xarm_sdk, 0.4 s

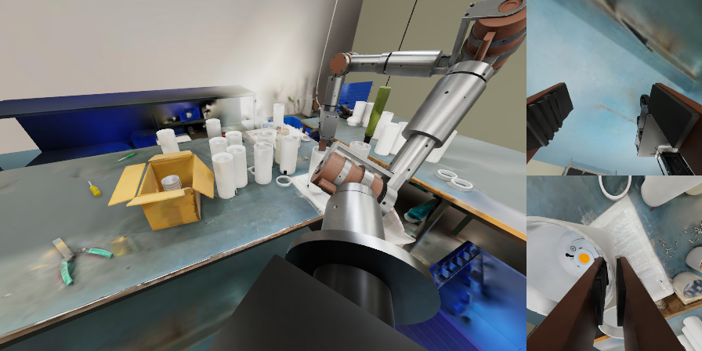R 303 -730 198, 0 0 -100, 42 -91 0, 8. L 579 454 -47, 2 1 -100, 0 -100 -1, 72. Base. Head -54 34. Camera 116 -59 514, 48 -67 -57, -82 -58 0
right.set_servo_cartesian([302.8, -729.8, 197.8, 180.0, 0.1, 24.8])
right.set_gripper_position(89)
left.set_servo_cartesian([579.1, 454.1, -47.3, -179.4, -1.1, -0.1])
left.set_gripper_position(849)
base.move(0.0, 0.0, 0.0)
head.move(-54.5, 34.4)

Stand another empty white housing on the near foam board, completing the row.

right.set_servo_cartesian([302.8, -730.2, 194.2, 179.8, 0.1, 25.0])
right.set_gripper_position(0)
left.set_servo_cartesian([579.3, 454.1, -47.2, -179.4, -1.1, -0.1])
head.move(-54.4, 34.4)
